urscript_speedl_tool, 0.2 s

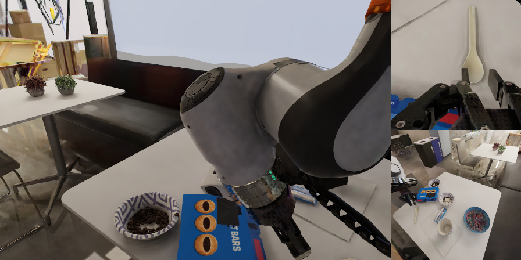R 176 371 320, 49 87 10, 18 1 -98, 30. Camera 445, 0 41 91, 100 1 0

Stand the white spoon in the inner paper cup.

speedl(in_tool([0.048, 0.004, 0.117, 0.00, 0.00, 0.00]), a=5)
rq_move(167)
